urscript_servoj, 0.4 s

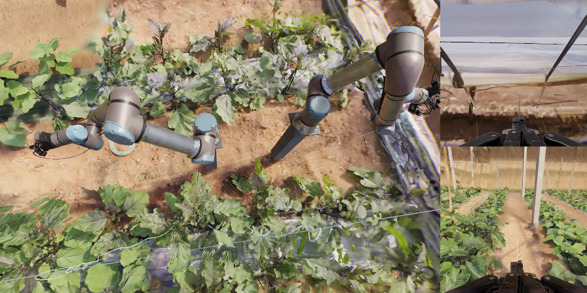R joints -12 -45 90 -205 -79 -184, 0 -1177 1003, -1 -94 -34, -100 1 0, 1. L joints 156 -66 129 -224 -70 173, 43 956 1022, 4 94 -33, 100 -5 0, 1. Camera 475 -292 2102, -30 4 -95, 14 99 0
servoj([-0.2113, -0.7789, 1.5689, -3.5801, -1.3858, -3.2050]) # right
rq_move(252) # right
servoj([2.7284, -1.1456, 2.2570, -3.9057, -1.2298, 3.0269]) # left
rq_move(252) # left

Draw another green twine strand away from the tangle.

servoj([-0.2515, -1.1292, 1.7131, -3.4559, -1.3686, -3.1898]) # right
rq_move(255) # right
servoj([2.6999, -1.5390, 2.2432, -3.5742, -1.1821, 3.0469]) # left
rq_move(254) # left
